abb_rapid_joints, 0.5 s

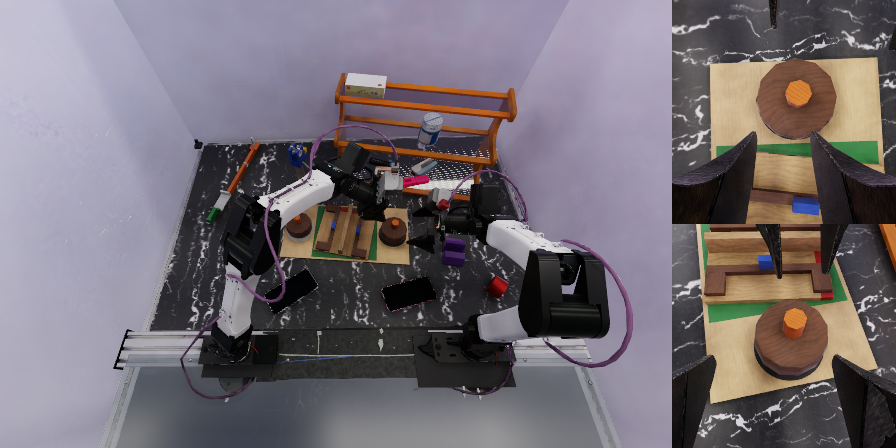R joints -3 84 41 -11 -67 -54, 302 -174 108, 28 91 -32, 96 -29 3, 88. L joints -38 124 102 -32 43 45, 352 -95 109, -9 -80 -59, -99 12 -1, 39. Camera -117 18 845, 51 3 -86, 0 -100 -4
T_ROB_R: MoveAbsJ [-3.3,84.1,41.2,-11.2,-66.9,-53.5], vmax, fine, tool0;
T_ROB_R: g_MoveTo 87.8;
T_ROB_L: MoveAbsJ [-37.8,123.7,101.6,-31.9,43.3,44.7], vmax, fine, tool0;
T_ROB_L: g_MoveTo 38.7;

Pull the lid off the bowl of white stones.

T_ROB_R: MoveAbsJ [-4.5,99.0,30.1,34.5,-71.8,-33.3], vmax, fine, tool0;
T_ROB_R: g_MoveTo 88.4;
T_ROB_L: MoveAbsJ [-38.1,124.1,103.7,-35.3,46.1,47.0], vmax, fine, tool0;
T_ROB_L: g_MoveTo 37.7;
